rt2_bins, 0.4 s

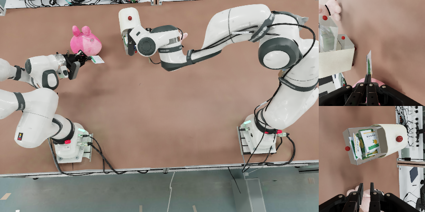R 435 61 264, 67 2 -74, 74 -6 67, 17. L 454 436 105, 51 -59 -62, -35 51 -78, 1. Camera -276 21 1161, 35 0 -94, -4 -100 -2

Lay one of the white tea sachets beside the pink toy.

0 125 160 113 121 120 147 203 130 126 106 127 127 127 255
